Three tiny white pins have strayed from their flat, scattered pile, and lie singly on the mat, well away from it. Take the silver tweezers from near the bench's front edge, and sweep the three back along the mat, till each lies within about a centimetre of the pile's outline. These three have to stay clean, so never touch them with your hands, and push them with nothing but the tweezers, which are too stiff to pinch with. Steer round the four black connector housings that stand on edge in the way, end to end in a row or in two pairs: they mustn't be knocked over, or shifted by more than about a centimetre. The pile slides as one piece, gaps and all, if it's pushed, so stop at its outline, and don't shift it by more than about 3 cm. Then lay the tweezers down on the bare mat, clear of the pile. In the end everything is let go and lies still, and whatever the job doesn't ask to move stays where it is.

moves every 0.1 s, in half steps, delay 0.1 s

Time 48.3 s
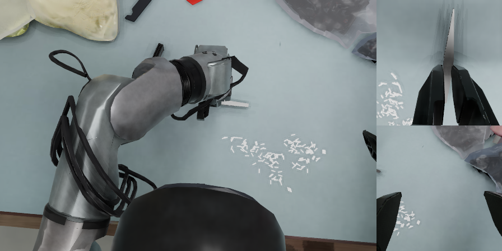C579 R572631276474560576595501531082e573627212 L510668294509600498510501599008e479594272

L499504512
L499506512
L499504512
L499504512
L497502510
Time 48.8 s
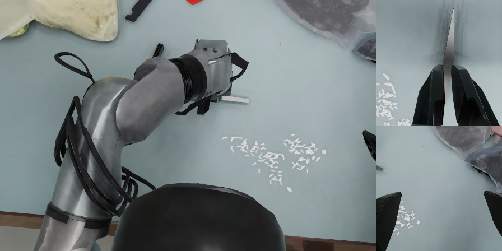C579 R572631276474560576595501531082e573627212 L510668296510600498510501599008e480595272

L497506506
L498510504
L498514502
L498512502
L498510502
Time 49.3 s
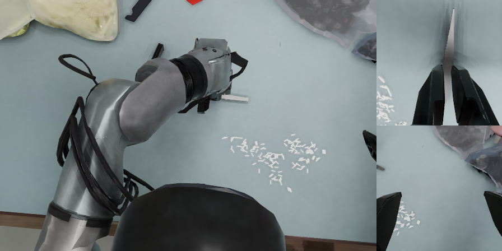C579 R572631276474560576595501531082e573627212 L510670297510600497510502599008e480597272

L498506502
L498504502
L498504502
L498502502
L498502502
hold
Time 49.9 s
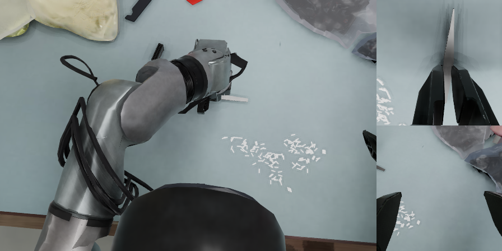C579 R572631276474560576595501531082e573627212 L510670297509600497511502599008e480598272

hold
L500500500500502500521
L500500500500500500521
L500488500500500500515
L500476498
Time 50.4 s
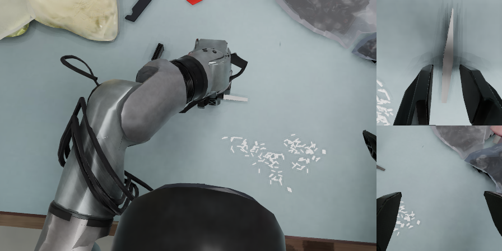C579 R572631276474560576595501531082e573627212 L510670297509600498512501599027e480597272

L500466498
L500464498
L502474496
L495478494498496500540
L487476491498492500540
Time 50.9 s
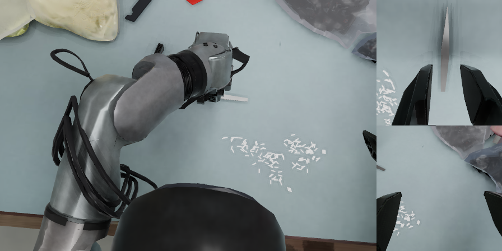C579 R572631276474560576595501531082e573627212 L509664297508600499512500599042e479592272

L481474492498490500539
L479474490498490500520
L481476490498490500508
L481474488500490500500
L481474488500490498500
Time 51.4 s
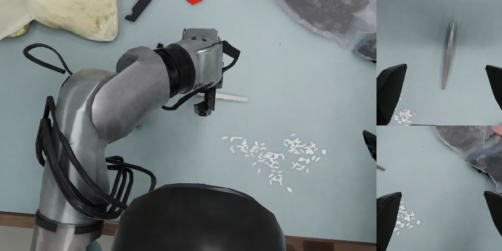C579 R572631276474560576595501531082e573627212 L504659296507600499504501600080e475587272

L485478489498492498500
L483482490498492500500
L481482490498490500500
L475480488498488500500
L477480488498490500500
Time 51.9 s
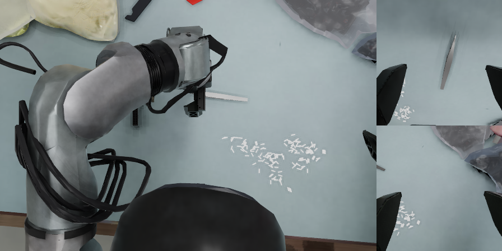C579 R572631276474560576595501531082e573627212 L499655295507600499498501600080e471583271

L477480488498490500500
L475480488500490500500
L473482488498490500500
L481486488498492500500
L481490488498492500500
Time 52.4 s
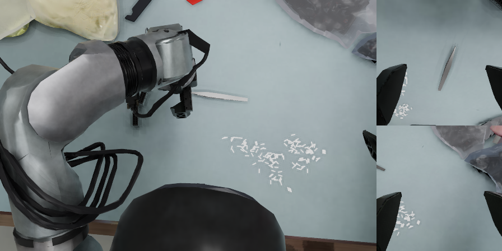C579 R572631276474560576595501531082e573627212 L493651294506600500490501600080e465579270

L477490488498490502500
L471488489498490502500
L471488489498490500500
L471490489498490500500
L471490487498490500500
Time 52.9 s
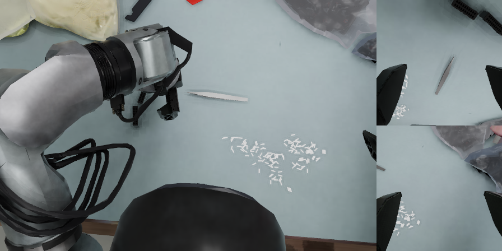C579 R572631276474560576595501531082e573627212 L487649293506600500483501598080e461576268

L471490487498490502500
L477492488498490502500
L477492488498490502500e473502494
L475490488498490500500e469502493
L473488488498492500500
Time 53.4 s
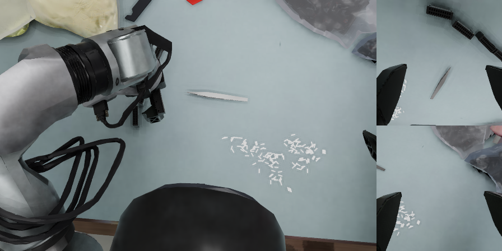C579 R572631276474560576595501531082e573627212 L480646291505600500473502596080e455575266

L473490490500494502500
L473488490500492502500
L471490489498490502500
L471490489498490502500
L475492488498492500500
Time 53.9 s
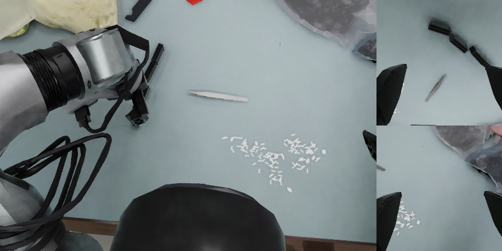C579 R572631276474560576595501531082e573627212 L474644290504600500466501594080e449574263

L475492488498494500500
L473492490500494502500
L471492489498492502500e473508488
L471492489498492502500e473510488
L473490490498492502500
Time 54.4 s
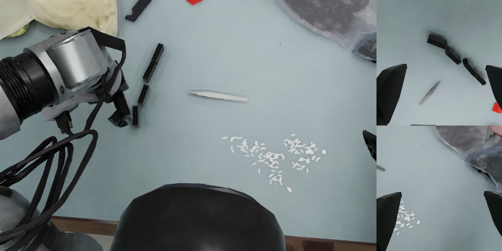C579 R572631276474560576595501531082e573627212 L467642288503600500459501591080e444574260

L475488490500494502500
L473488490500492502500
L475492490498492502500
L477494490498494502500
L479494492498494502500
